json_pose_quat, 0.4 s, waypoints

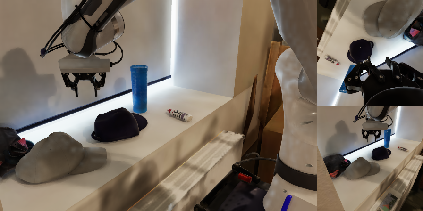R 678 65 200, 25 -20 -95, 70 71 3, 58. Camera -60 630 497, 57 -74 -35, -80 -60 0
{"arm": {"position": [0.678, 0.065, 0.200], "rotation": [0.154, 0.375, 0.913, -0.047], "gripper": 0.058}}

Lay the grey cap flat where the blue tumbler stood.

{"arm": {"position": [0.658, 0.238, 0.168], "rotation": [0.109, 0.430, 0.894, -0.053]}}
